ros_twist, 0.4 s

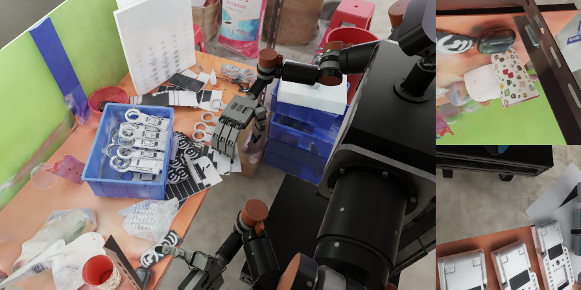R 391 -103 20, -13 6 -99, -61 -79 3, 88, tips -101 -50 144, -131 -157 144, -102 -172 142, -74 -188 139. L 386 485 148, 94 2 -33, -13 95 -30, 144, tips -105 35 147, -157 205 127, -127 222 126, -95 234 127. Camera 128 617 1039, 28 -53 -80, -88 -47 0

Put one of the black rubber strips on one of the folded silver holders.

right_twist: {linear: {x: 0.002, y: 0.017, z: 0.002}, angular: {x: -0.01, y: 0.02, z: 0.00}}
right_gripper: {position: 0.084}
right_thumb: {thumb_x: 0.000, thumb_y: -0.002, thumb_z: -0.001}
right_index: {index_x: 0.011, index_y: 0.015, index_z: 0.001}
right_middle: {middle_x: 0.007, middle_y: 0.011, middle_z: 0.000}
right_ring: {ring_x: 0.006, ring_y: 0.010, ring_z: 0.000}
left_twist: {linear: {x: 0.000, y: 0.000, z: 0.000}, angular: {x: 0.00, y: 0.00, z: 0.00}}
left_gripper: {position: 0.144}
left_thumb: {thumb_x: 0.000, thumb_y: 0.000, thumb_z: 0.000}
left_index: {index_x: 0.000, index_y: 0.000, index_z: 0.000}
left_middle: {middle_x: 0.000, middle_y: 0.000, middle_z: 0.000}
left_ring: {ring_x: 0.000, ring_y: 0.000, ring_z: 0.000}
